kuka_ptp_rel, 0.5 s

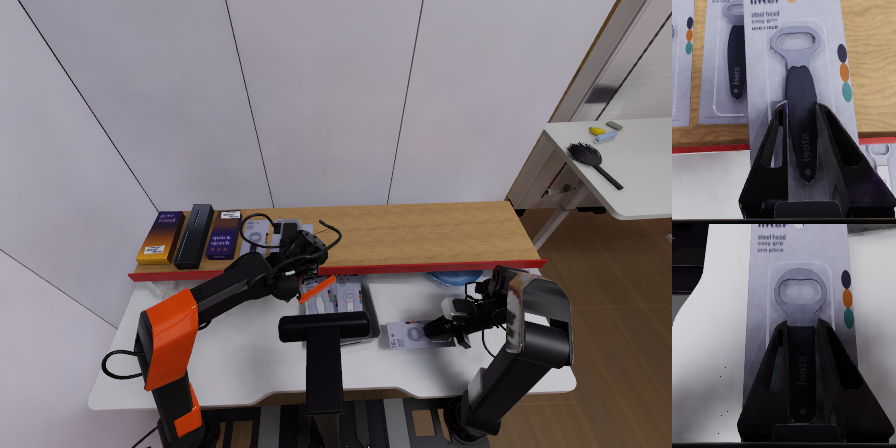R joints -20 97 -48 66 52 -122, 170 -248 78, -2 82 -57, 100 0 -4, 18. L joints -56 105 -100 43 41 -36, 328 65 214, 77 -4 -63, -5 -100 0, 18. Camera -106 -14 840, 64 -2 -77, -5 -100 -1

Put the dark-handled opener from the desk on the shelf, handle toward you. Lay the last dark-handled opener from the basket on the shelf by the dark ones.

R: PTP_REL {A1 8.03, A2 -13.60, A3 -3.33, A4 -9.64, A5 4.25, A6 33.27}
R: GRIP(0.0)
L: PTP_REL {A1 6.19, A2 11.38, A3 -13.90, A4 0.81, A5 -6.93, A6 6.11}
L: GRIP(0.0)
